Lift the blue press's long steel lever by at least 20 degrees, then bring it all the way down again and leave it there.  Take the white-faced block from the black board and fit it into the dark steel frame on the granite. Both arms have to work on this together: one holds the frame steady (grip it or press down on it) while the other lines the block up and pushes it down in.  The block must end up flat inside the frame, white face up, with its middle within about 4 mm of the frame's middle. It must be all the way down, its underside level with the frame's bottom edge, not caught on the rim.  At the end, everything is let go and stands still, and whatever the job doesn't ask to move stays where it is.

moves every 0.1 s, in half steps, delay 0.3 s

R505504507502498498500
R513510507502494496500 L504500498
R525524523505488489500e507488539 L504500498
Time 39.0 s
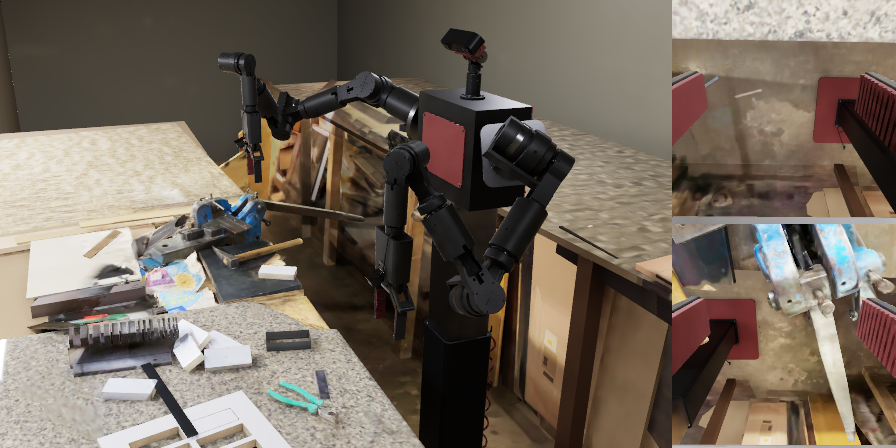C520 R439660785502600500468500595087e459626836 L530682579498600499464500593087e576655568

R535534536506484483500e509482555
R545546559511480476500
R557556570515478472500
R567562575515478472500e525498557
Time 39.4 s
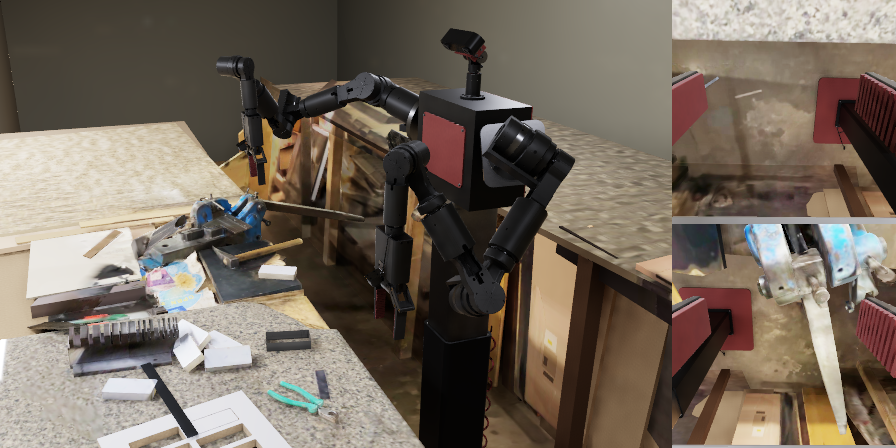C520 R443664790508600504462499592087e460626841 L530682579498600499464500593087e576655568

R574562578515478472500e526492565
R582560577515482474473
R587560572515486476473
R589558568514486478480e534506550
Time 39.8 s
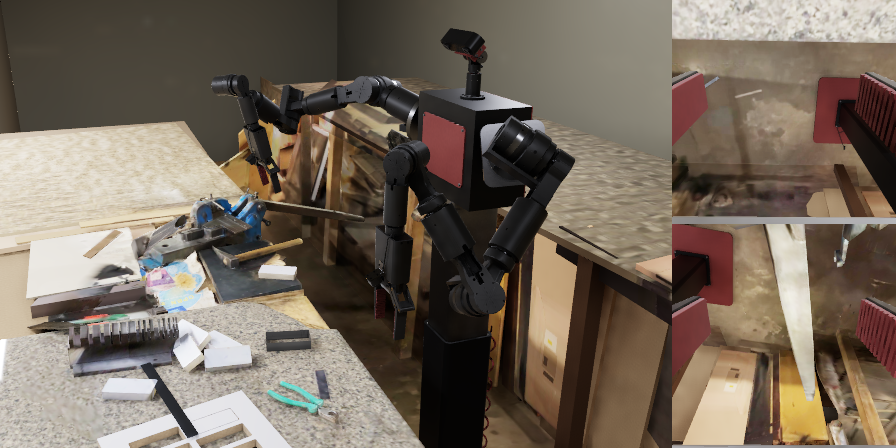C520 R455676806526595517448499585087e465625852 L530682579498600499464500593087e576655568

R588556566512486480500e534498552
R577552557510488483505
R566552544507492487500
R548552531503496492500
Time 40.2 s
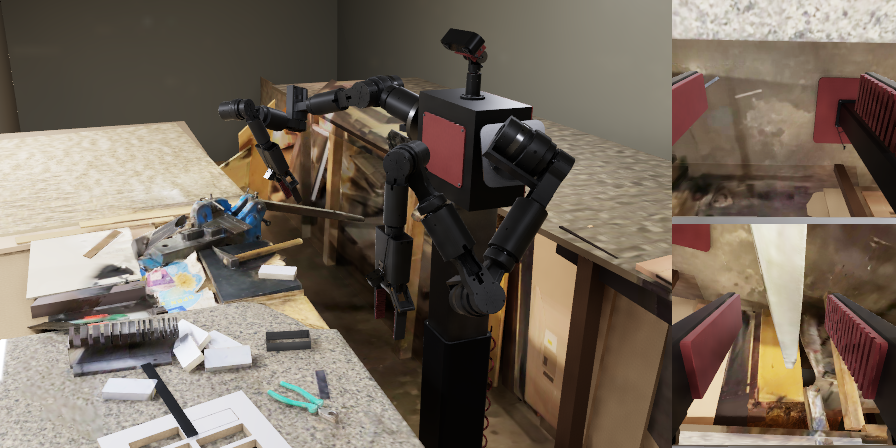C520 R472688821538588530440498580058e471627862 L530682579498600499464500593087e576655568

R537554522e525506527
R524542511e519502520
R517528506
R510514499
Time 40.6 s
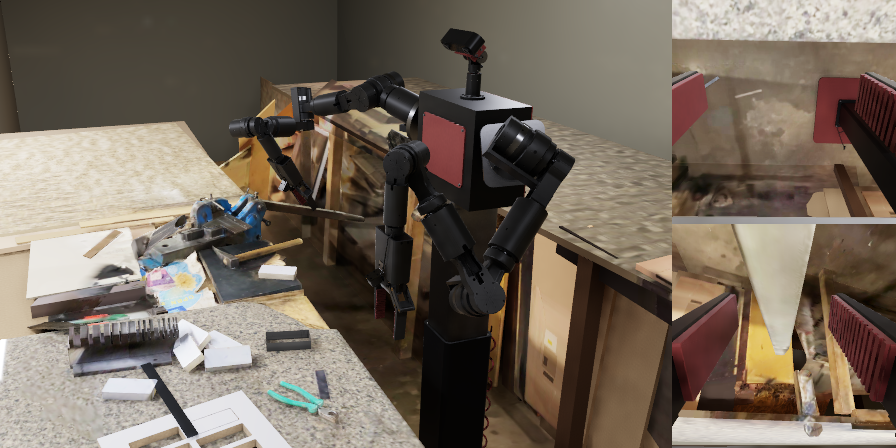C520 R483699830542584535438499578058e477628868 L530682579498600499464500593087e576655568

R505504493
R503502494
R503502494
R503502492
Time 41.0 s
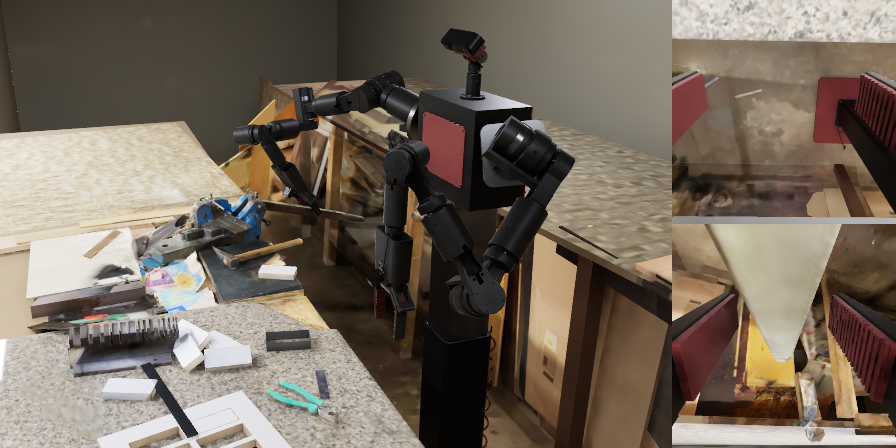C520 R484701831542584535438498578058e479628870 L530682579498600499464500593087e576655568

R503502492
R502500496
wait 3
R502500500500500500460 L497500506
R500500500500500500460 L493498513500502502500
R500500498500498500460 L484496532500504504500e498484484
R502500498500498500472 L475496547500504504500e492478481
R500500498498500500472 L467494564499510506500
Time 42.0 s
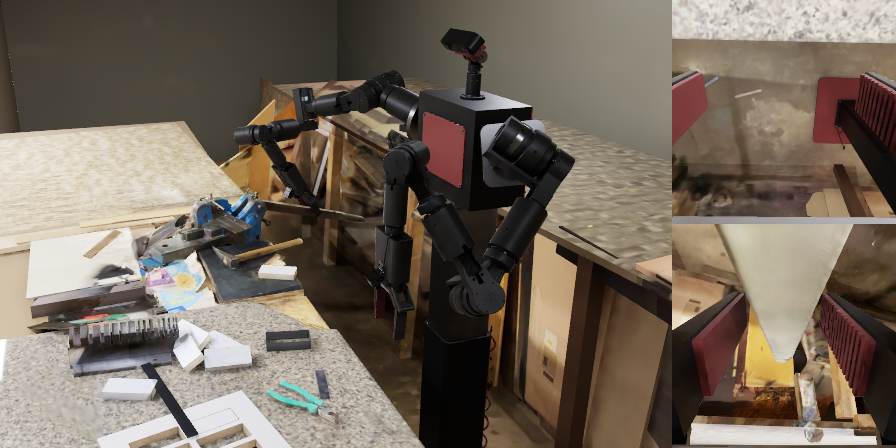C520 R484701831542584535437499578028e479628870 L530682580497600499465500594087e575654568

R500500500500500500472 L459492579499510508500
R502496500 L450490601499512510500e447484525
R502492500502500498490 L443488612499514512500e441478527
R504486503503500496490 L441490616499516512500
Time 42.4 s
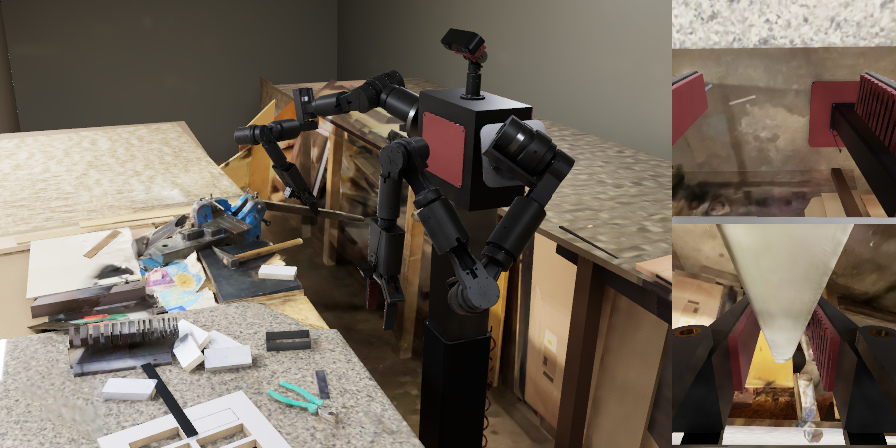C520 R484701831541584536437498577028e479629870 L522680595492600500469498595087e569652570

R504482503505500493490 L441490616499514510500
R506476503507500491490 L442492618499514510500
R508470503507500489490 L440494618499514512500e445484559
R509460505510500487490e473480479 L440498618499514512500e451486560
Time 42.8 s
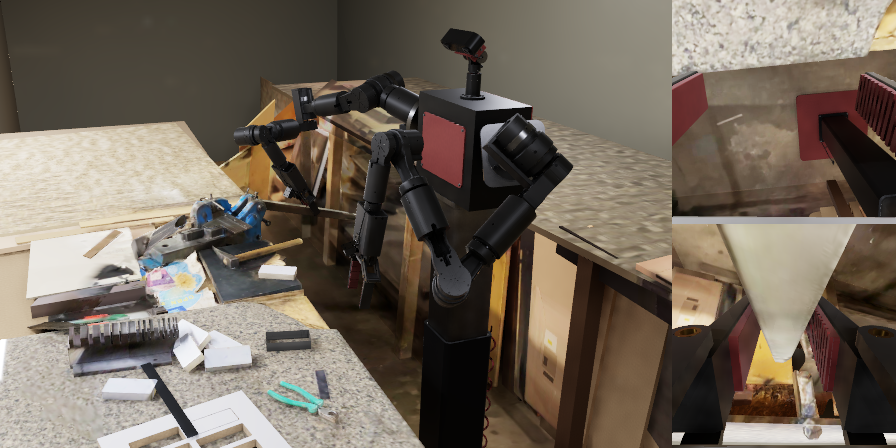C520 R485700831543582538437498577028e477628869 L512678615485599500477497597087e559649578

R509454505512500484490e469474474 L442502618499512512500
R508448503514500484490 L444506618501512512500
R506448503514500482490 L444508618499514510500
R504448502514500482490e472478469 L443512616499512510500
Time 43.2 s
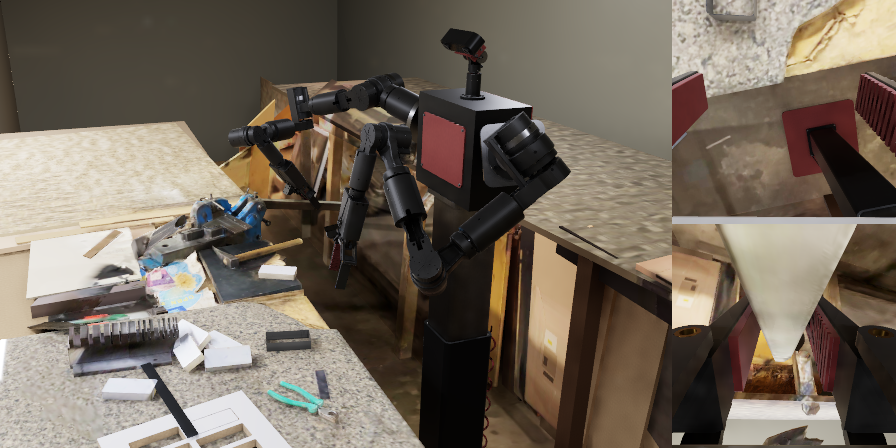C520 R486693832550575543436498577028e473626864 L499678639477597501486496599087e548647590

R504448500514500484490e472470471 L442516618499512512500
R504448500514500484490 L443520616499512512500
R502448498512500482490 L445522615499512510500
R500454498510500485490e481484474 L445524615499512510500
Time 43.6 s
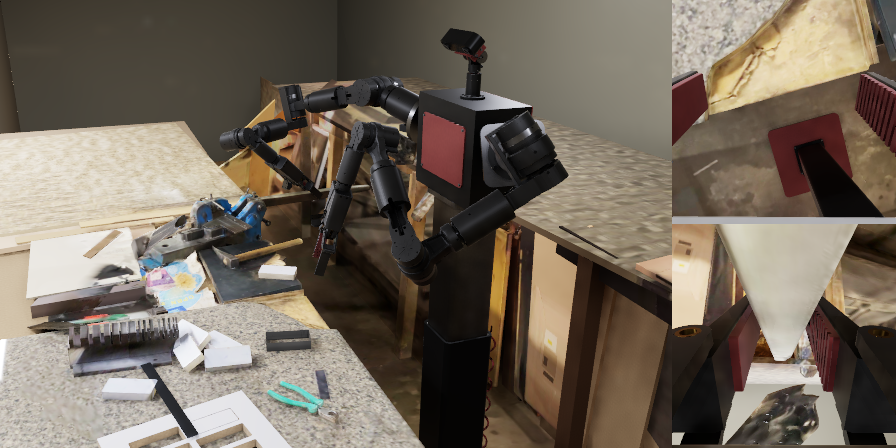C520 R487682833559563551436497577028e468623857 L486681666468595504496495600087e541644605

R500462498509500487490e481472478 L445524613499512512500
R500472498507500491490 L450522603499512510500
R502480498503500494490 L455518592499510508500
R502488498e492472497 L464514573501508506500
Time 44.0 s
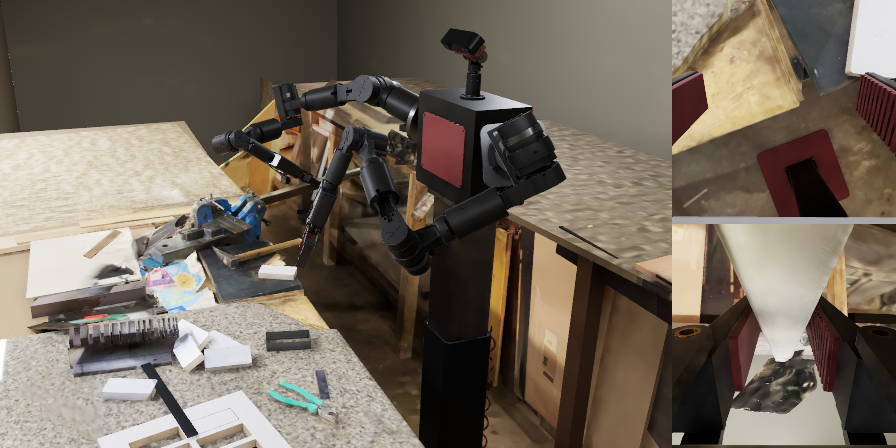C520 R487675833564554555436497577028e465621853 L475686686462592506504495600087e538641617

R502494500e490462501 L473510560501506506500e485470524
R502494500 L482508538e483468510
R502494500 L486504522498504504500
R502496500 L493502507
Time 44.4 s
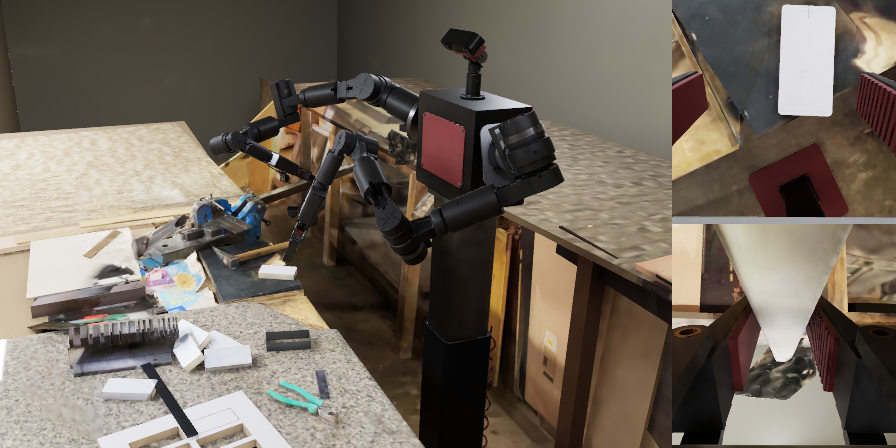C520 R487673833565552556436497577028e463618852 L468689703458590509511495599087e536638626

R504496498e496486498 L498500502
R504494500e496486498
R502494500
R502496500
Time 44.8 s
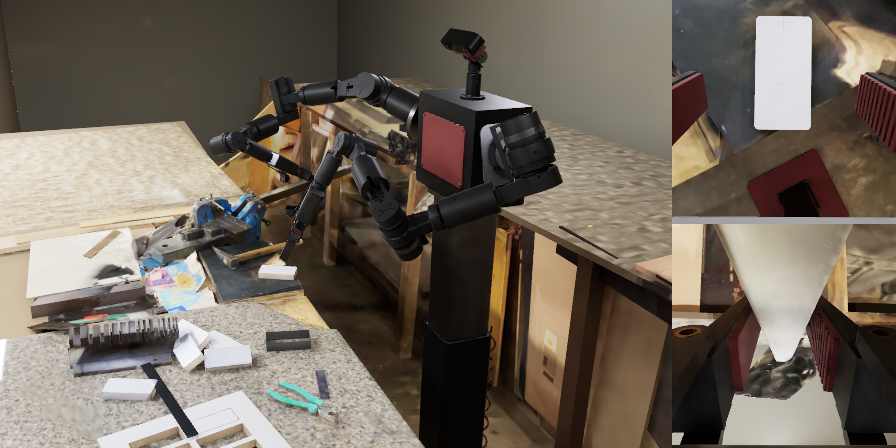C520 R487673833565552556436497577028e462615852 L467690705457590509512495599087e534635627

R502496498
R502494498
R502494500
R504500502498500500490
R504506500496500502490
R504520500493502507490
R506530501491502509490e505464524
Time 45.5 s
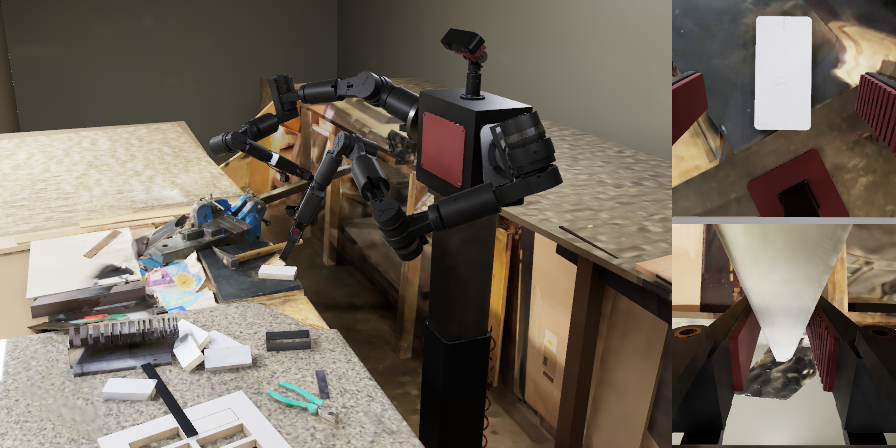C520 R487673833565552556436497577028e462613852 L467690705457590509512495599087e534635627

R504544502486500514490e508456531
R502552502484500516490
R500556498482500518490
R500556496482500520490
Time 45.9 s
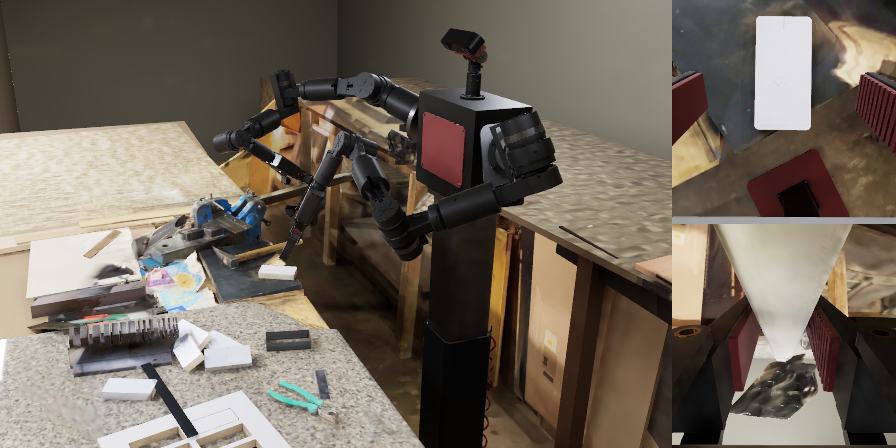C520 R487682833559563551437497577028e464607857 L467690705457590509512496599087e534635627

R498550496484502518490
R495544495486500516490
R498532496489500509490
R500524496491500507490
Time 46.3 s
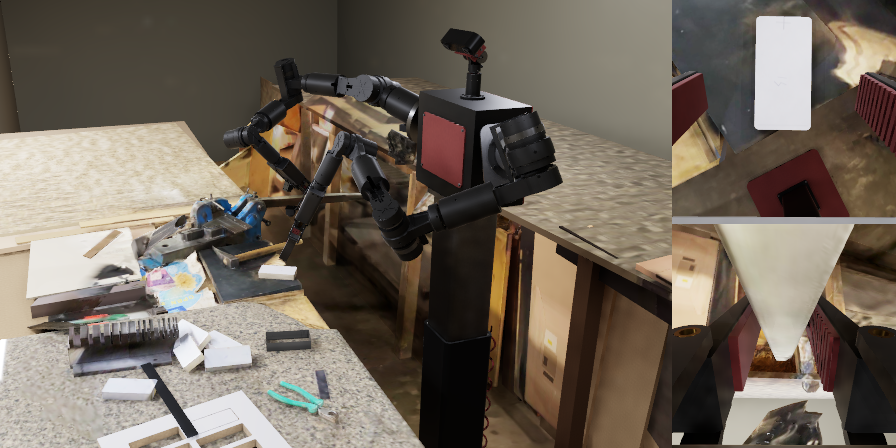C520 R486692832551575543437498578028e466600863 L467690705457590509512496599087e534635627

R500516496493500505490
R500514498495500505490
R500512496497498504490
R500510496496498502490
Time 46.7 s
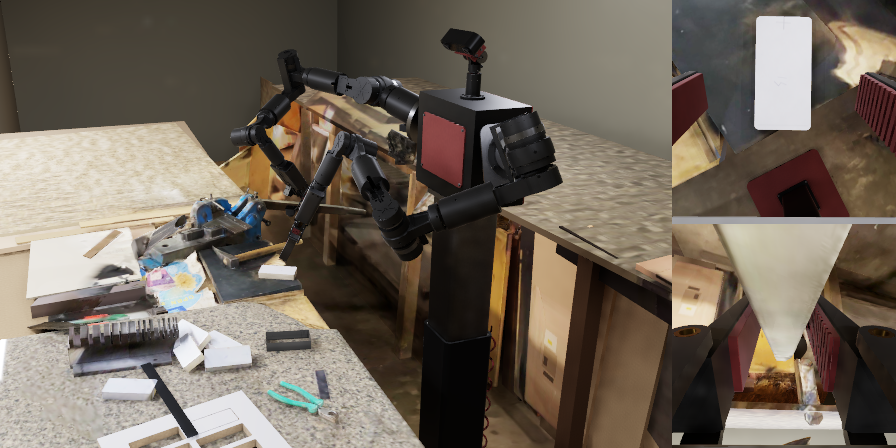C520 R485699831545581537437498578028e468594866 L467690705457590509512496599087e534635627

R502504498496500500524
R502500500498500500524
R502496498500500500522
R500500500502500500506
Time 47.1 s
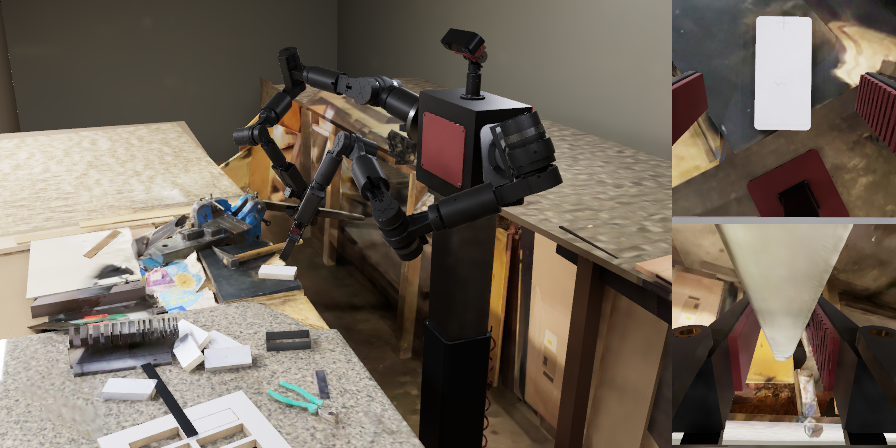C520 R485701831543583536437499578028e468592867 L467690705457590509512496599087e534635627

hold
Re500494500
Re500492500
hold
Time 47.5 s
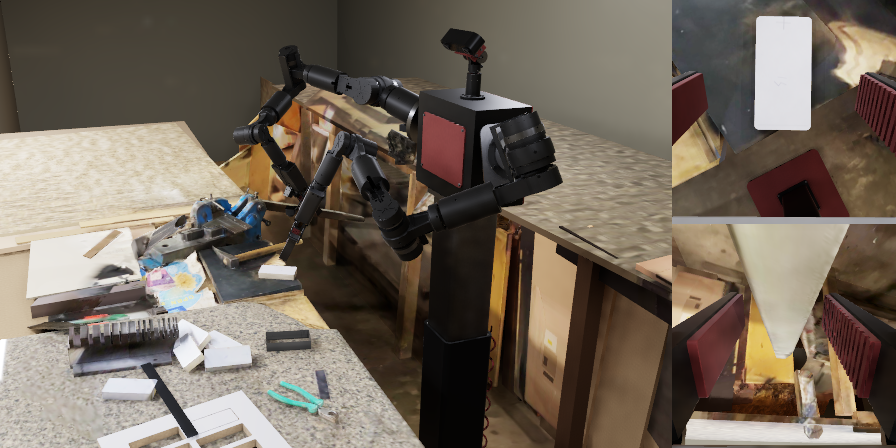C520 R485700831543583536437499577051e468591867 L467690705457590509512496599087e534635627

hold
hold
hold
hold
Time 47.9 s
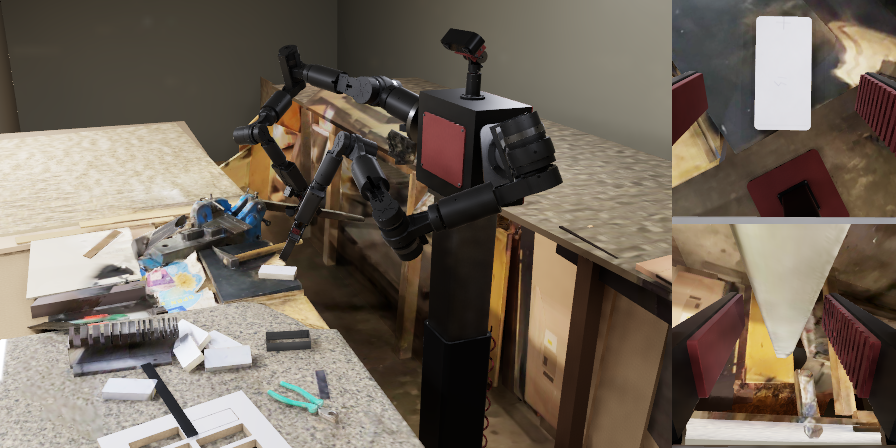C520 R485700831543583536437499577051e468591866 L467690705457590509512496599087e534635627

hold
R496492497 L500506500500500498483
R491484493 L500512502500500498483
R482466486 L502524504500500498488
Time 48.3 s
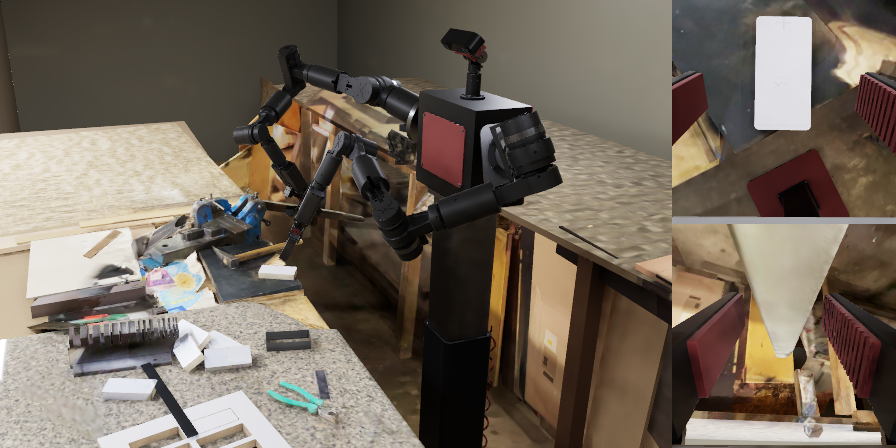C520 R485700831543583536437499577051e468591866 L467690705457590509512496599087e534635627

R473450479 L504534503e499498488
R465438460496500502500 L506538501e496496484
R461430444495500505500 L502534498
R468442415491498511500 L502530500
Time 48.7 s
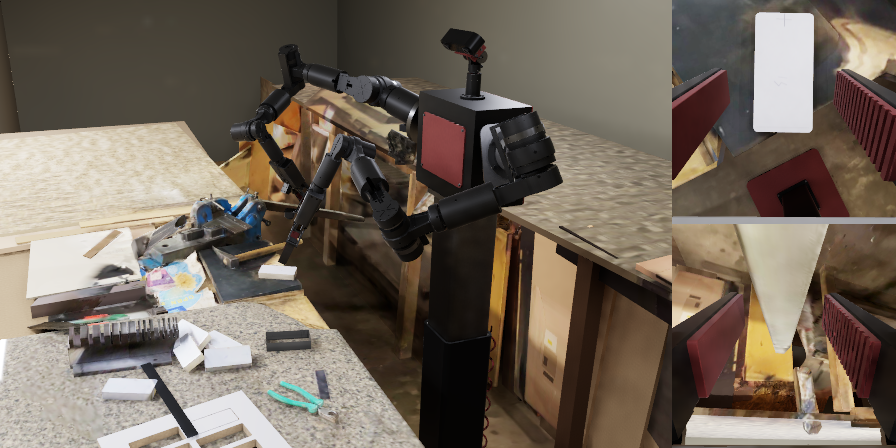C520 R481694829543583536437499577051e467591865 L467694707458590510512495599068e534635627

R477458390488496516500 L502528500
R482470383484492514500 L500522498e497494490
R484472385484492514500 L500518500e493490489
R489478405488494514500 L498508496500502500488
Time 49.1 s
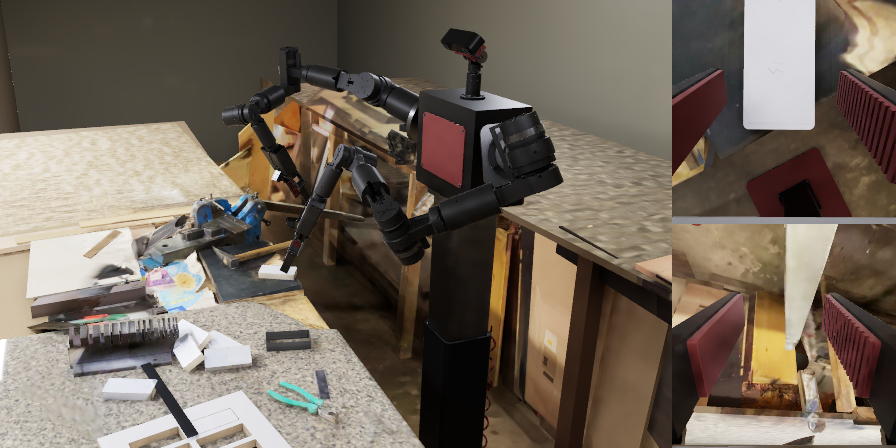C520 R475682813537587532437498578051e463595859 L467700706458590509513496599069e534635625

R491482423489494511500 L500502500500502500488
R494488450493498507500 L500500498500500500460
R496492468 L500500500500500500460
R499496488 L500500500500500500460e494486497
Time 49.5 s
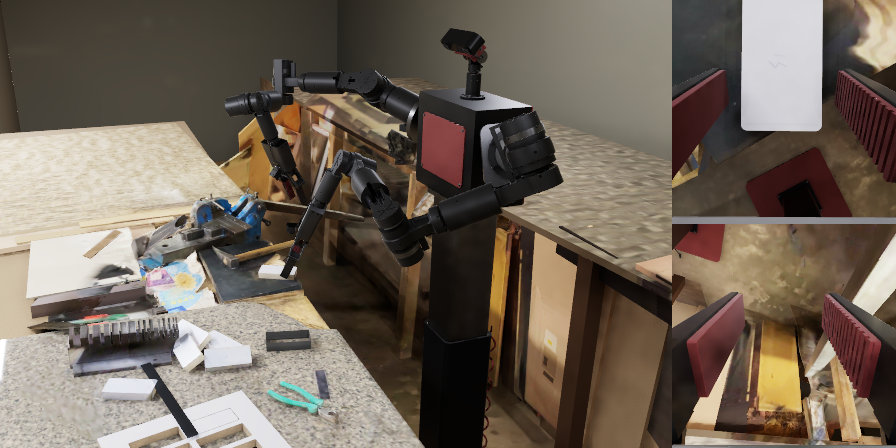C520 R472678793528593525435499576051e459602849 L467703706458590509513496599056e534635624

R500498496 L502500500500500500460e494488497
L500500498500500500460
hold
hold
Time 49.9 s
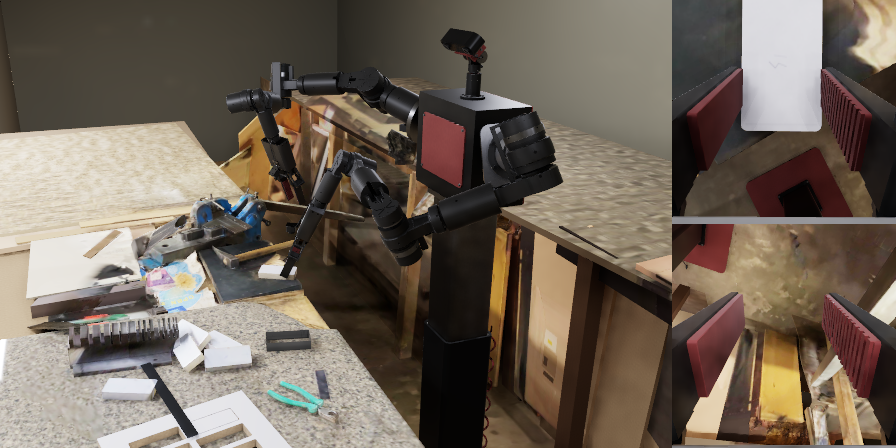C520 R472677789526594523434499576051e457604845 L467702706458590509513496599048e533634623

hold
R499498492498498502500 L500492500
R496494482498496502500 L500484500
R493488461497492504500 L500464500
R491484443493490507500 L502450498
R488482417489486509500 L508456469498498498490
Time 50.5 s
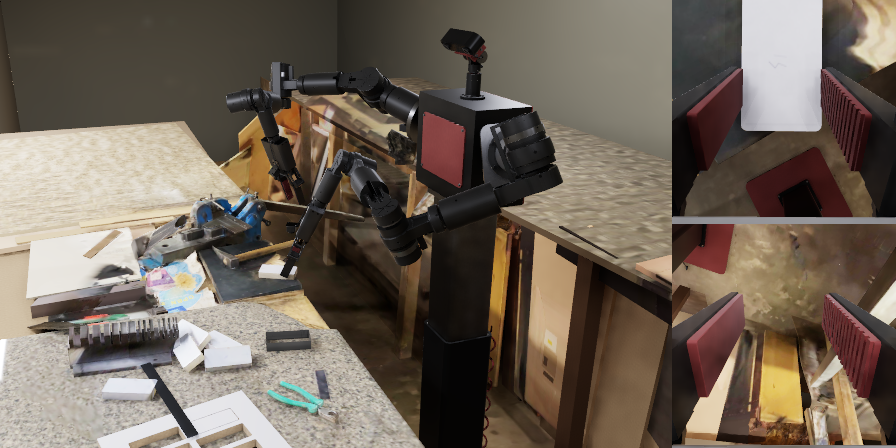C520 R471676787524594523433499574051e456605841 L468701706458590509513496599048e533632623

R484478399485484512500 L515468442498494496490e491482457
R487488377479482513500 L519484421498492496490e499494442
R490498364473480513500 L522494413496492497490
R493508358469480512460 L525500408495492495490
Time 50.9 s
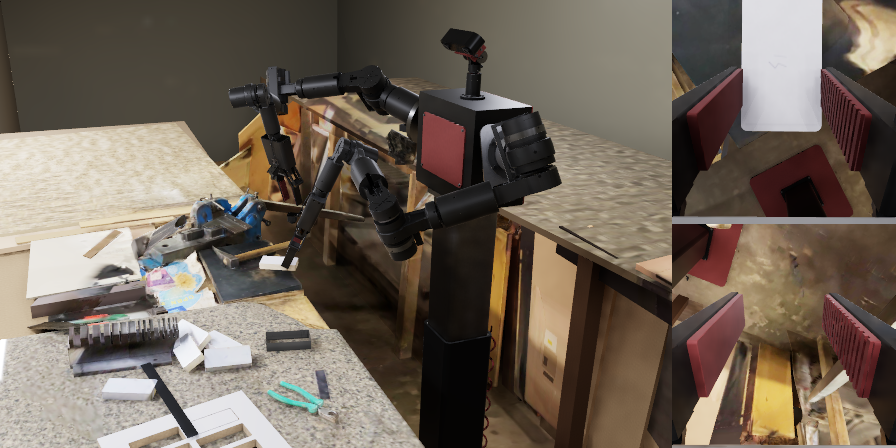C520 R468672769515597517426500567051e454609830 L470693698460591507510497599048e532630618

R493514360469480512460 L526500410497492494490
R494516362469482512461 L526500410497492494490
R494514362469482512481 L526500410497492494490
R494514362469482512500 L525500408495490495490
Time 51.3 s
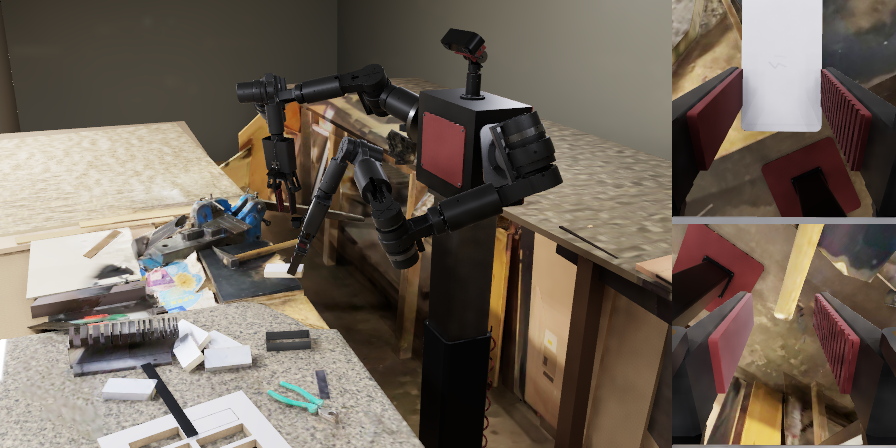C520 R466674741505600498417506555010e454613817 L475692680463593503505499600048e533631605

R496516362469482512500 L523500409495490495490
R496516362469482512500e519542453 L524500411498492496490e530518444
R496516362471482512500e521546455 L526500410498492496490e534518444
R497516361471482510500 L528502410497492494490
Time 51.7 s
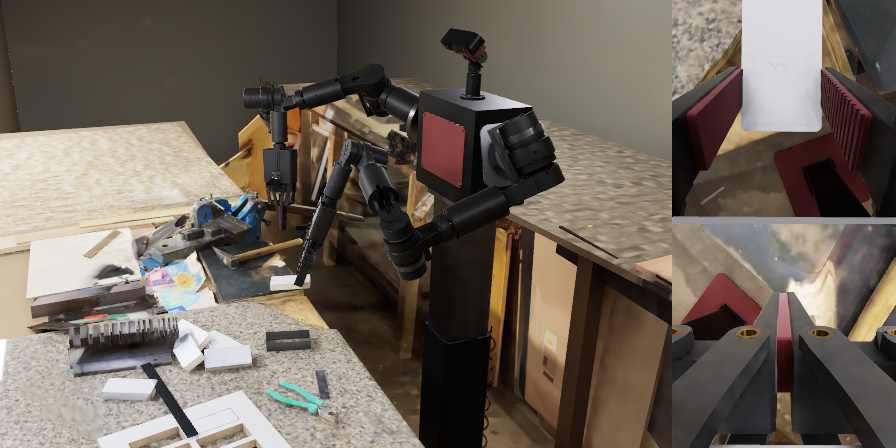C520 R464677717499598479410508543000e456618809 L480692664466594498499502600048e537632595

R497516361469482510500 L526500410495492495490
R496516364469482512500 L525500408495490495490
R496516366469482512500 L526498410497490494490
R496516364471482510500 L526500410497492494490
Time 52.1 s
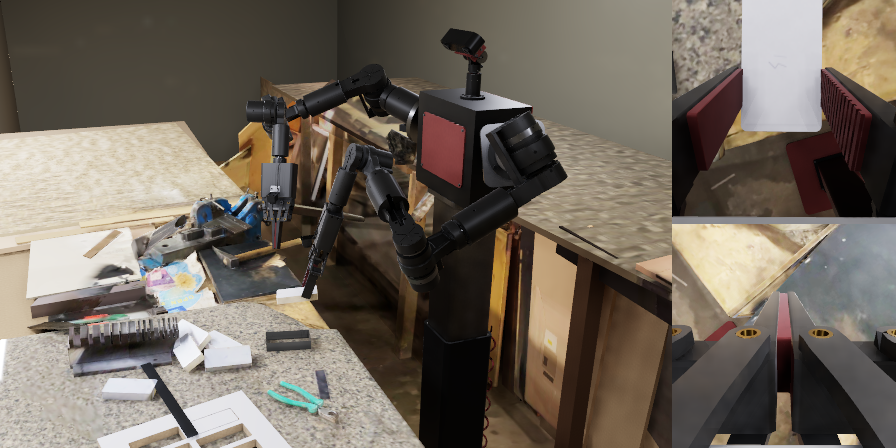C520 R462680688495590457404508528000e460626800 L485692646469595494494504600048e543634583

R496518366471482510500 L526500410495492495490e541510455
R497516375473484509500 L523500423496492497490e538512465
R499516387475488507500 L519500439498494496490
R499512407478490505500e537532459 L513500458
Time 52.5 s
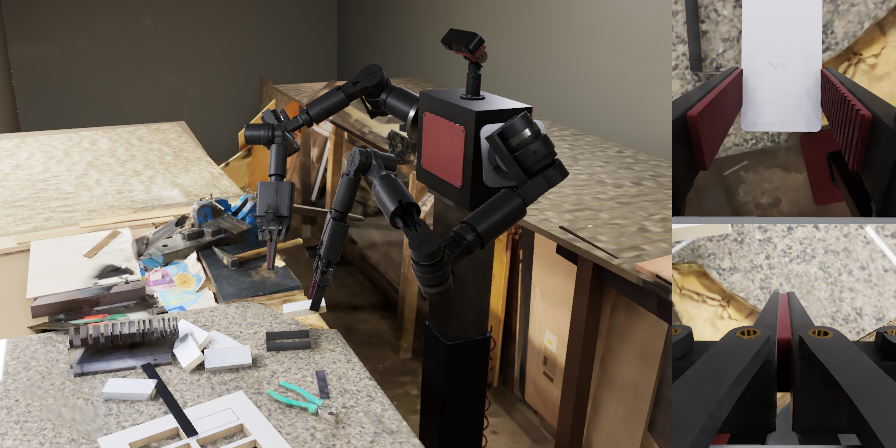C520 R460683660495578438401503512000e466633793 L490692628474596490488507599048e550634573

R501510427484492504500 L509500473500496498490
R500506452490496501500 L505500487
R500502468494496501500
R500500486
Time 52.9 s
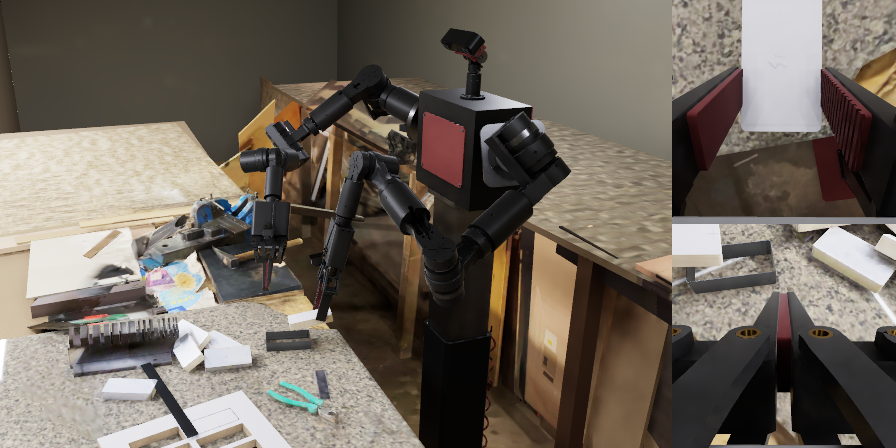C520 R459687640497568427400498502000e472639785 L493692619476596488485508599048e554635568

R501498494 Le502510504
R500498498 Le502510504
hold
hold
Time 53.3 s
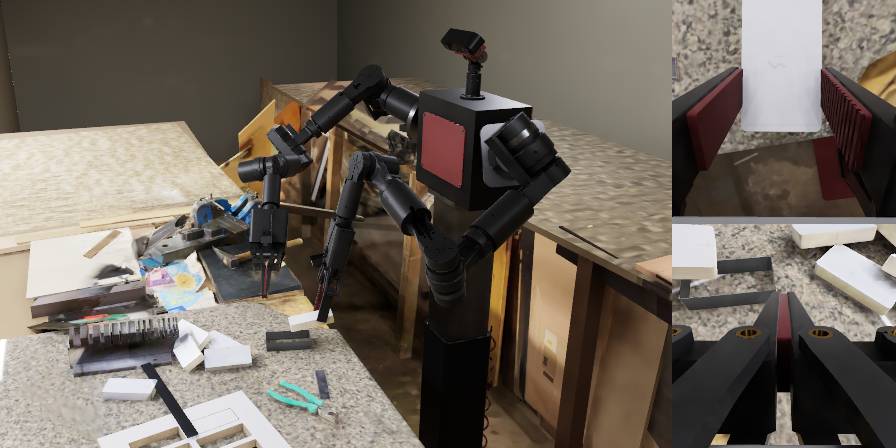C520 R459687637498567426400497501000e474640783 L493692618476596488485509598048e555635568

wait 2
R501504492 L496504498502500502490
R502508484 L490506497
R506516463500502500500 L487510493504502502490
R508522447500504500500 L485510492506504501490
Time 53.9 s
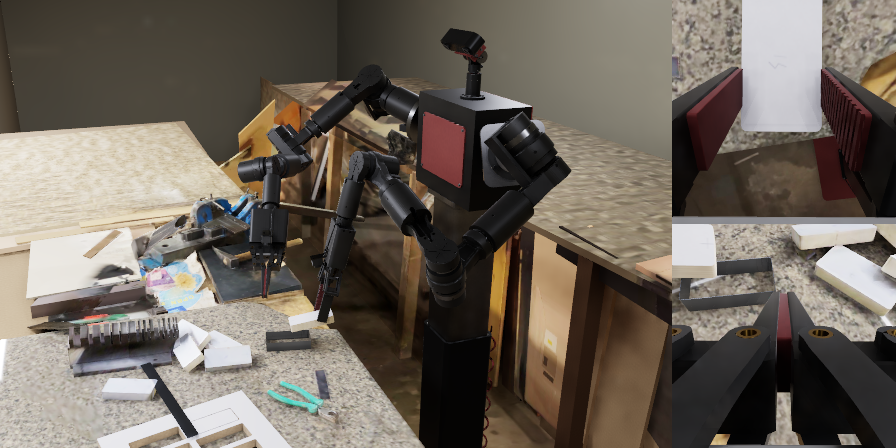C520 R459687637498567426400498501000e475640781 L493692618476596489485508599048e556636567

R510526432 L485512492
R511528426498502498500 L485512492504500502490
R511526440 L487510493506502501490
R509524457500504498500 L489508493
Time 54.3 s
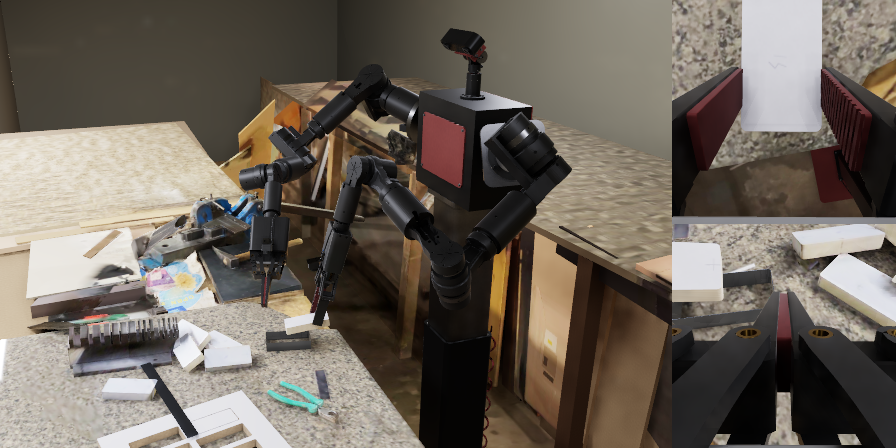C520 R460692625496566425400497503000e480638772 L489694617474596493487504599048e558636565

R505522475 L493506495e506512503
R505522487 Le505514505
R502524496
R500524500
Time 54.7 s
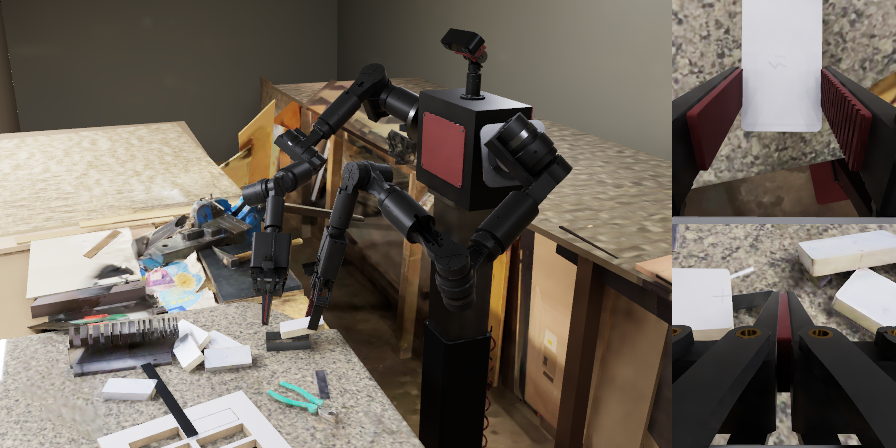C520 R461697617495566425400498504000e485637764 L487696616474596495488502599048e560637565

R502518504
R503514506
R503510506
R505508505
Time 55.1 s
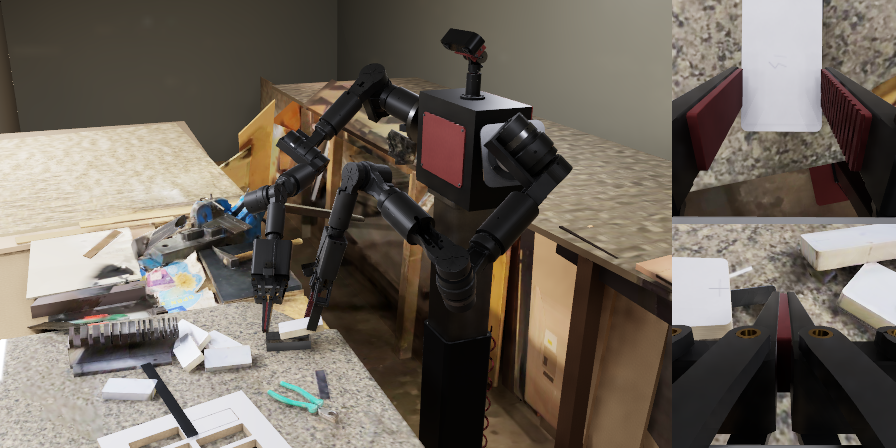C520 R461701617495566425400498505000e487637763 L487696616474596495488502599048e560638565

R503508506
R500504502
hold
hold
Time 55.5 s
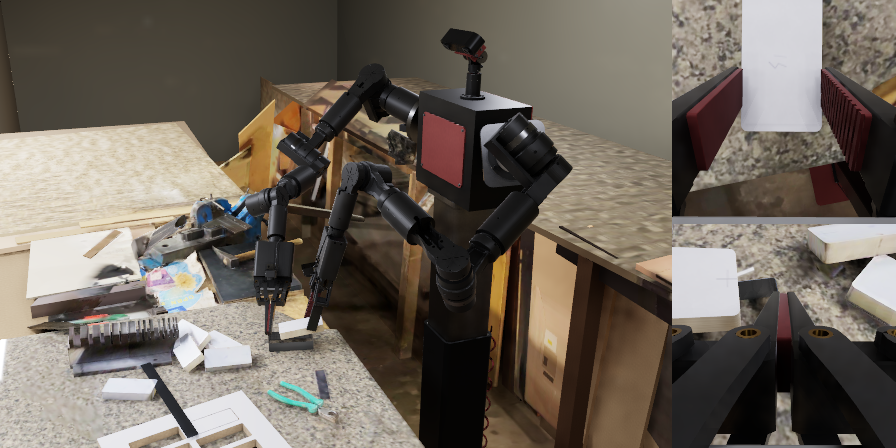C520 R463701617496565424400498504000e487638764 L487696616474596495488502599048e560638565

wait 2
R500504502
R500506504
R503506506
R503506506
R502504504
R502504502
